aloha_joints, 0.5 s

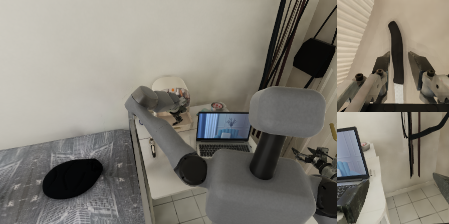R joints -98 65 73 133 39 -35 -25, 416 -338 215, 92 25 -29, 25 -97 -3, 88. L joints 120 43 -60 -83 -81 25 16, 628 362 102, 45 -9 -89, -67 -69 -27, 26. Camera -441 213 1046, 77 16 -62, 20 -98 0
[2.087, 0.759, -1.051, -1.448, -1.412, 0.443, 0.282, 0.29, -1.715, 1.140, 1.277, 2.329, 0.672, -0.606, -0.444, 1.00]

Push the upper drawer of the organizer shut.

[1.802, 0.689, -0.899, -1.619, -1.408, 0.495, 0.323, 0.56, -1.715, 1.140, 1.277, 2.329, 0.672, -0.606, -0.444, 1.00]
